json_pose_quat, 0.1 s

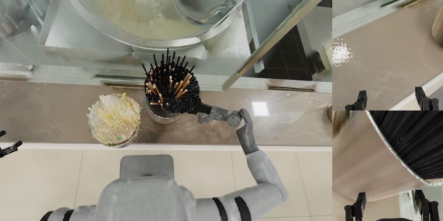R 448 -220 76, 47 79 -39, 68 -5 73, 72. L 268 522 191, 69 -44 -58, -53 -85 1, 72. Camera 151 -1 875, 30 -12 -94, -5 -99 11
{"right": {"position": [0.448, -0.220, 0.076], "rotation": [0.033, -0.472, -0.687, -0.552], "gripper": 0.072}, "left": {"position": [0.268, 0.522, 0.191], "rotation": [0.130, 0.855, -0.242, 0.439], "gripper": 0.072}}

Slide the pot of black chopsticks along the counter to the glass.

{"right": {"position": [0.444, -0.205, 0.081], "rotation": [0.044, -0.462, -0.686, -0.561]}}
